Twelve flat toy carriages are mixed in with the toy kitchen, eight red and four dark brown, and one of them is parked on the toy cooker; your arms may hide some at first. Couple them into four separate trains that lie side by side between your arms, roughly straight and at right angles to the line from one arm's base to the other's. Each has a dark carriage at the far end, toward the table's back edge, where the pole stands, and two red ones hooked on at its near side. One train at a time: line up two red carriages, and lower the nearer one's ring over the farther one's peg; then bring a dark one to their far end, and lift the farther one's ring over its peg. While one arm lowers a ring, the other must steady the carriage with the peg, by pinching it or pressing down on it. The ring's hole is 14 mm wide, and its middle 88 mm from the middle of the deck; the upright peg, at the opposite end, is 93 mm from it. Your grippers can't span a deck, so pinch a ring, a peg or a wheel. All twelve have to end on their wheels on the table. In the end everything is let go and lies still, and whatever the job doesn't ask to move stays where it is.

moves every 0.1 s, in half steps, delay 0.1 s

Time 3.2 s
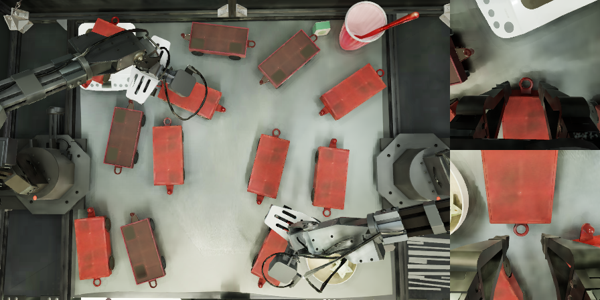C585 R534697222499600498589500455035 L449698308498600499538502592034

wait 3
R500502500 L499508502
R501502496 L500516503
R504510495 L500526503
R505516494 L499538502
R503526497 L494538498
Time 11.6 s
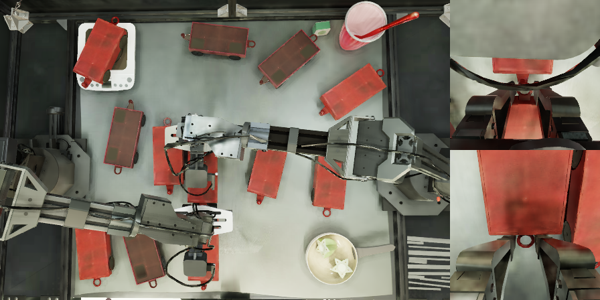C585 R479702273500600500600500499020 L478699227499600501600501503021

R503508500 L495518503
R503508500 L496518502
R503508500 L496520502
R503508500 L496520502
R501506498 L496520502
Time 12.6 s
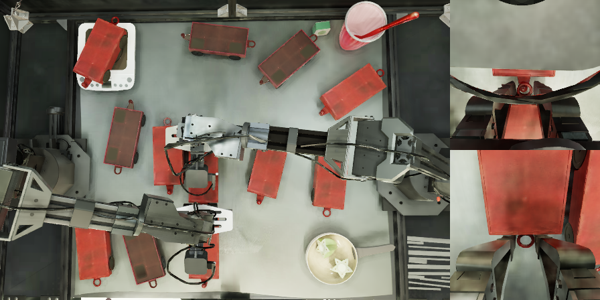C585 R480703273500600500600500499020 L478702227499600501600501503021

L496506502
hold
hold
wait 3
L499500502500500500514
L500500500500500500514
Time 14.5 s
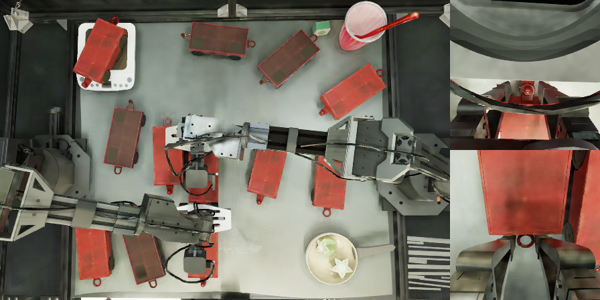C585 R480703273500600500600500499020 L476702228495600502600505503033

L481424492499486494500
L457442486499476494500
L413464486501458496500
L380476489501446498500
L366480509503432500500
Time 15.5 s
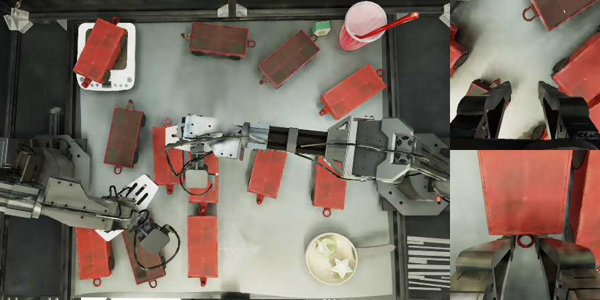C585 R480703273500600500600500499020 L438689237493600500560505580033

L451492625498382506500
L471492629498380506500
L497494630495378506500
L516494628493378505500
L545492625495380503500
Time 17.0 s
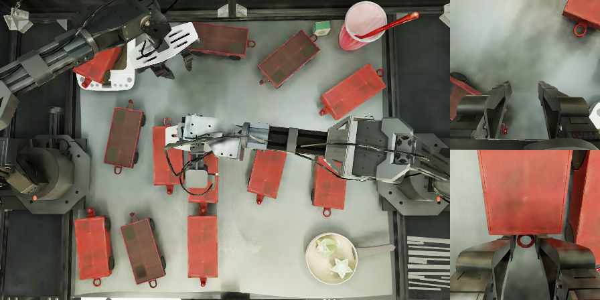C585 R480703273500600500600500499020 L468687315518598490414511451033

L634488570504416493500
L631486559505424494500
L623486552505430494500
L611486542505442497500
L600486536505448497500
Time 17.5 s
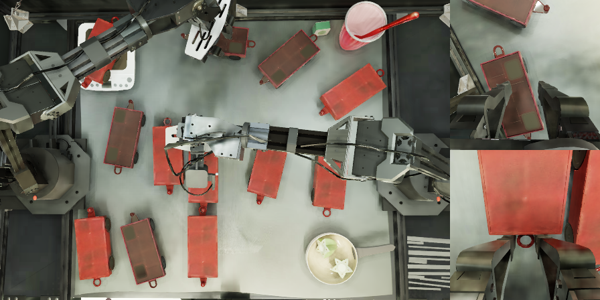C585 R480703273500600500600500499020 L494687329522597505463513408033

L578504525505460497500
L561524517505470497500
L540534508505484497500
L527534504505492497500
L517520501505498497500
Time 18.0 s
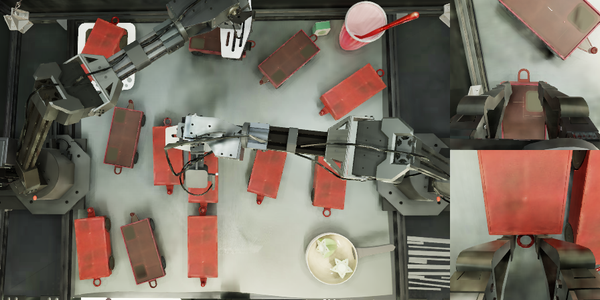C585 R480703273500600500600500499020 L507695335520597512489514402033

L512508495
L508498494
L508494494
L506494492
L506492492
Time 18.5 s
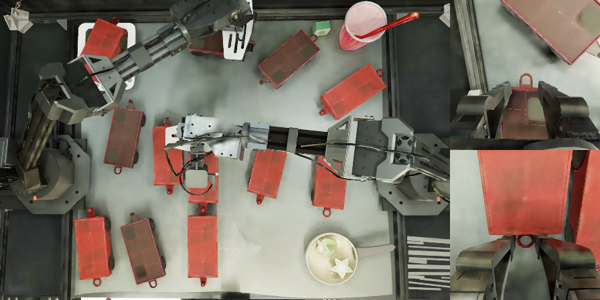C585 R480703273500600500600500499020 L507697335521597512489515402033

L508488494
L508488494
L506490492
L505492497
L503490500
L502492501
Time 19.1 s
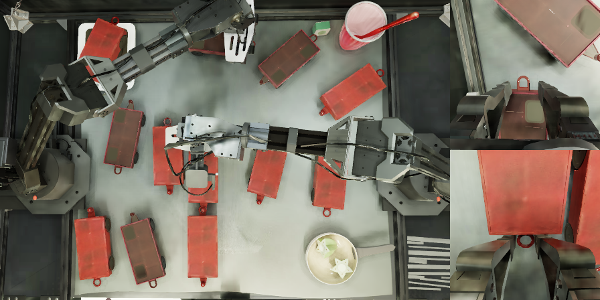C585 R480703273500600500600500499020 L508697334521597513488516402033

L500492503
L500492503
L502494501
L502492501
L502494501
L502494501
L502494501
L502494501
L502494501
L502494501
L501494498
L502494501
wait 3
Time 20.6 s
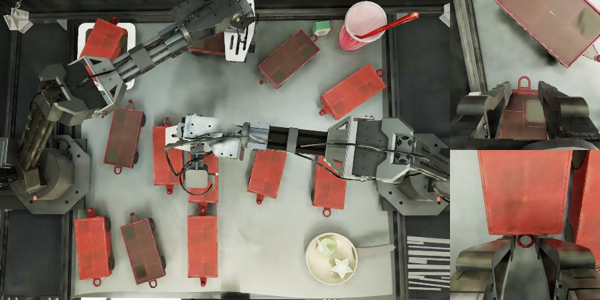C585 R480703273500600500600500499020 L508696334521597513489516402033

hold
L502512501
L505524504
L507540504500498500500
L509556505
L504562501
L501552498
L498538499
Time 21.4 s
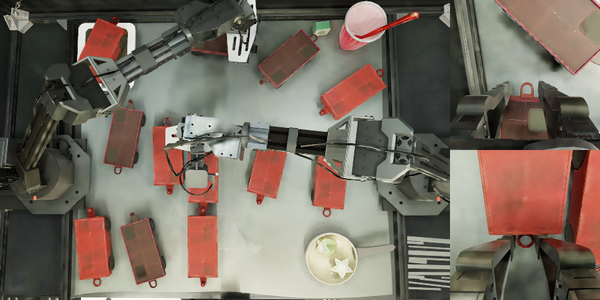C585 R480703273500600500600500499020 L510700336523596515490517402033

L498532499
L497530497
L498528496
L497528497
L497528497
L497522497
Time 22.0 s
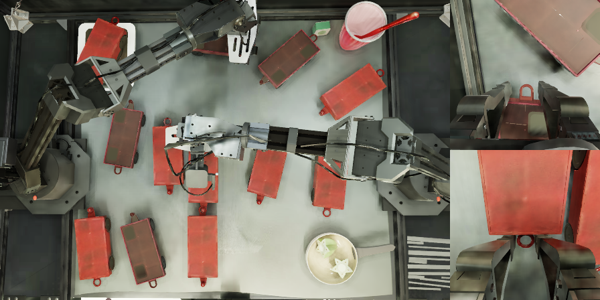C585 R480703273500600500600500499020 L510703336522597514490517402033

L500512497
L498506499
hold
hold
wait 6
L498502499500500500466
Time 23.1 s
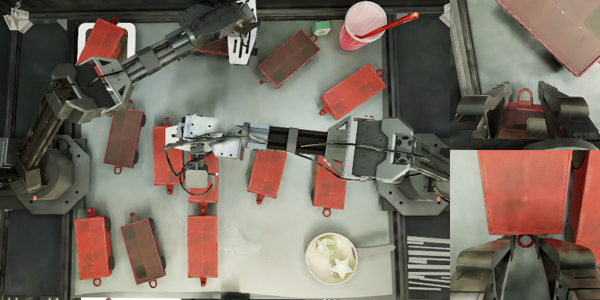C585 R480703273500600500600500499020 L510704336522597514490516402033

L498502499500500500466
L500500500500500500480
L498500499500500500483
L500500500500500500483
L500498500500500500483
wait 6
L500490500
L500482497
L503446487500510500490
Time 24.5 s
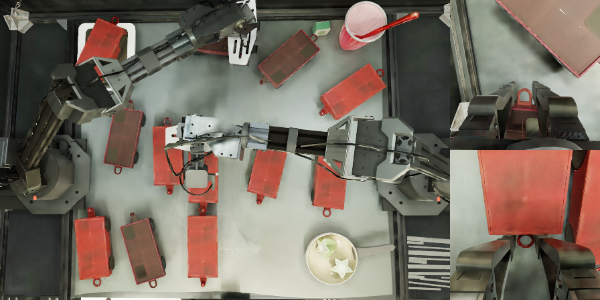C585 R480703273500600500600500499020 L510704335521597514490516402017

L508410475501520498490
L516388443502550494490
L522380417504572493490
L513414396502592494490
L502448388501602496490
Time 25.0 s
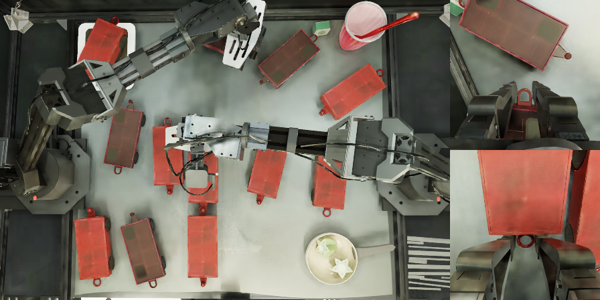C585 R480703273500600500600500499020 L511691325523597506458515411017

L488468399498606496490
L476476410498608496490
L465478429500608497490
L458478444501606496490
L451478462501608496490
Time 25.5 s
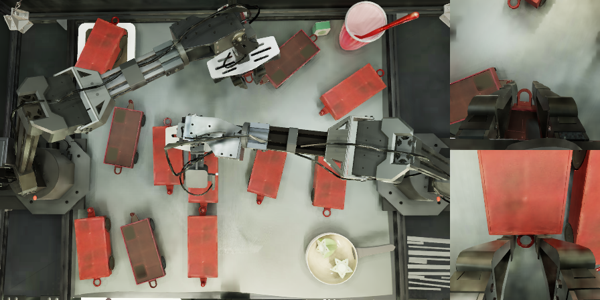C585 R480703273500600500600500499020 L507689304519597485405514474017

L445478475498608496490
L443480497498608496490
L441478511500606497490
L444480534501606496490
L446484549501606496490
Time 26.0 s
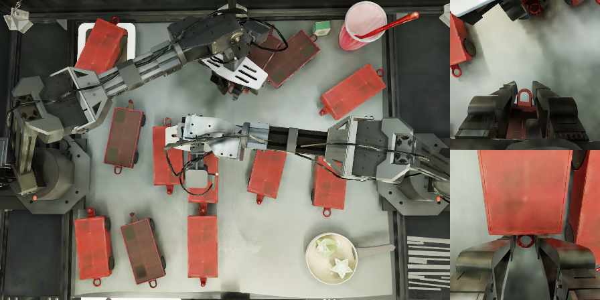C585 R480703273500600500600500499020 L495687299500596473420516557017

L451490563501604498490
L455496570500606500490
L460498576500606500490
L468500580501604498490
L475500581501604498490
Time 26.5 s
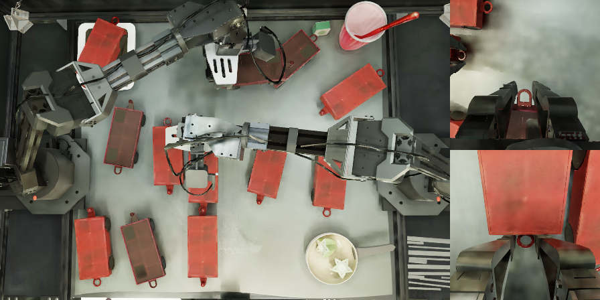C585 R480703273500600500600500499020 L484685311479596483502517598017

L481498583501606498490
L488498578503606500490
L491500573503606500490
L496516564501606498490
L494530557501606498490
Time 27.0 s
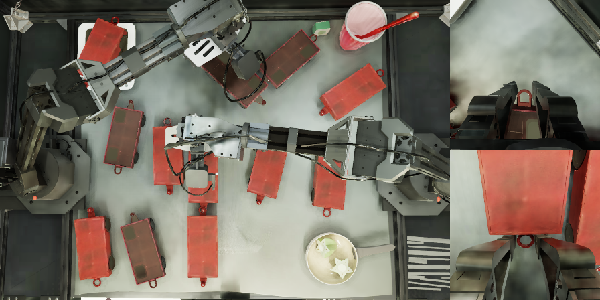C585 R480703273500600500600500499020 L480687324473596502571519568017

L493538546503596497490
L493542536504588495490
L495544522502562494490
L494542516501540496490
R500492503 L495532512501518496490
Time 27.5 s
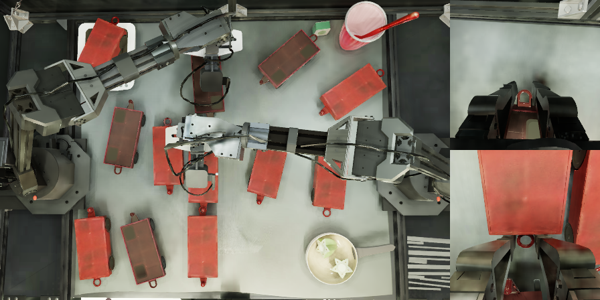C585 R480703273500600500600500499020 L478699330480596518598519508017

R499484502 L497520510503506497490
R499476504 L497508510
R498466509 L498502509
R498466524 L498498509
R496466536497500503490 L496496507
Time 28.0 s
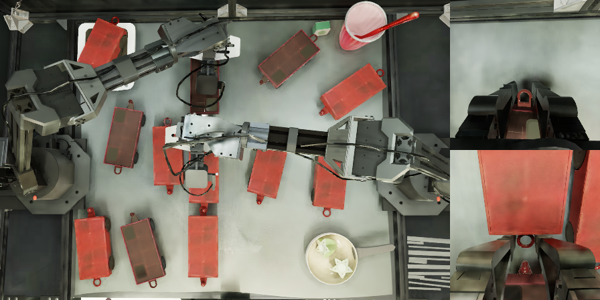C585 R480701273502600500600498499020 L478704330482596520598517503017

R496472551 L496496507
R498480556 L496496507
R500492547 L498496509
R499498536 L499496507
R499500517 L499496504
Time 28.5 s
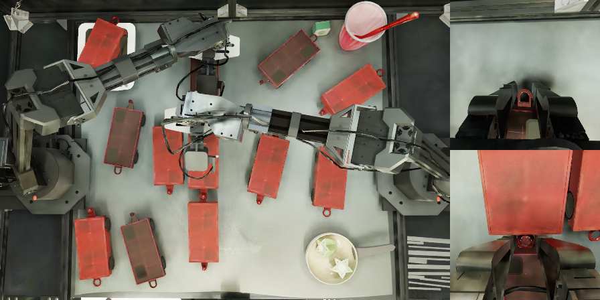C585 R481697283501600499600499499020 L478704331482596520598518503017

R498500509 L500496503
hold
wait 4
R497498503 L503496500
hold
hold
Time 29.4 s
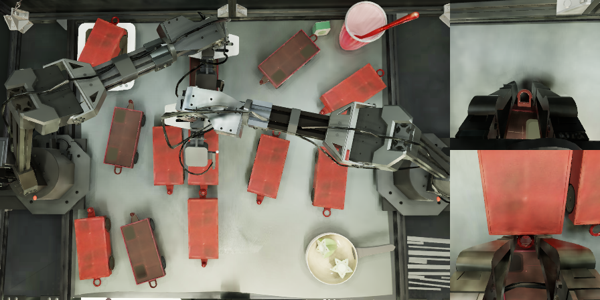C585 R480698284500600499600500499020 L477704331482596520598518503017

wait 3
R501510498
R500518497
R503518497
R505520497
R507520495
R507520495
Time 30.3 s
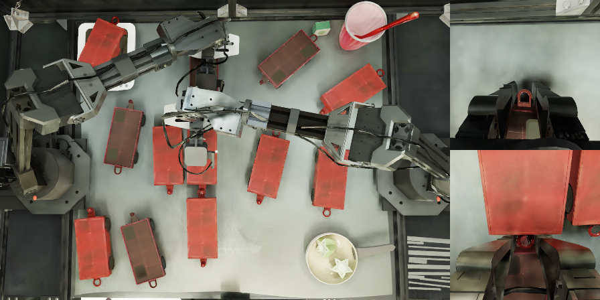C585 R479699284499600499600501499020 L478704331482596520598517503017

R505518497
R507518498
R508518496
R507518498
R507516498
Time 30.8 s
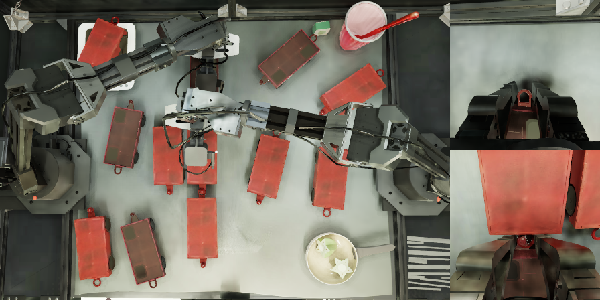C585 R479701284499600499600501499020 L478704331482596520598517503017

R507512498
R510510498
R508508496
R507504498
hold
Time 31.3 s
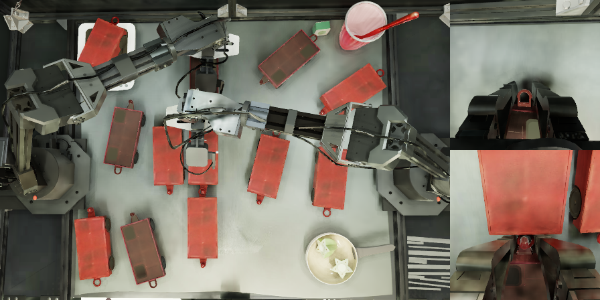C585 R480703284500600498600500499020 L478704331482596520598517503017

hold
hold
hold
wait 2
R499498502502500501516 L500500500500500500517
R500498500500500500516 L500498500500500500517
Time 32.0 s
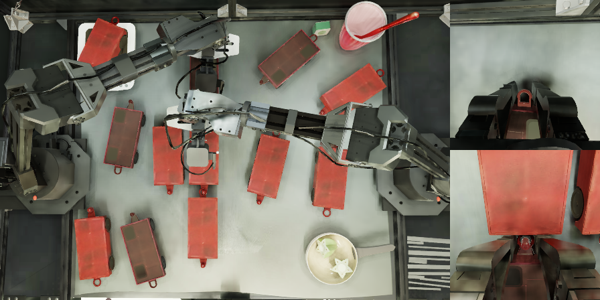C585 R480704284501600499600499499021 L478704331482596520598517503019

R498498499500500500512 L500498500500500500514
R496496499
R496496499
R496498499
R496496499
R496498499
hold
R497486500 L501494498
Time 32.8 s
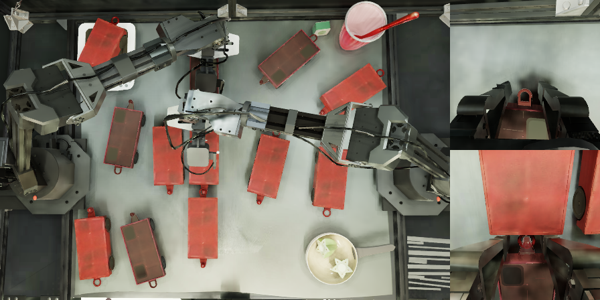C585 R481703284501600499600499499034 L478703331482596520598517503033

R500478500 L503484497
R503452497 L505456491
R504426493 L507430488
R519430474500502503500 L493430486495502496500
R533446457500504503500 L478444482492502494500
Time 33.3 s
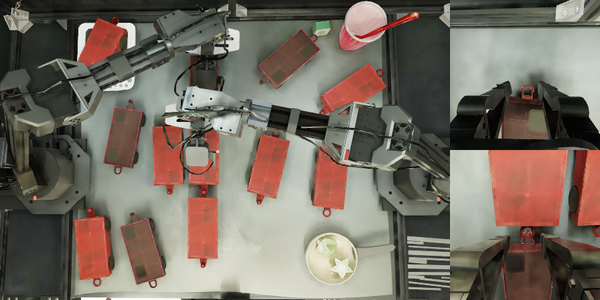C585 R481696284502600498600498498034 L478696331482597519598517504033

R559470448502506501500 L452464471488498490500
R580482450500508500500 L429482457483496489500
R604484469500510500500 L424490432483496489500
R617486487500512500500 L429492407483496489500
R631488502500516497500 L439496379485496490500
